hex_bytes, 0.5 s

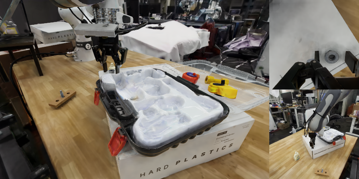R -95 206 520, 0 100 0, -94 0 33, 48. Camera 330, 0 50 87, 100 0 0

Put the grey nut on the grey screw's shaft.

7F17FB7FF80C7F07FDE79
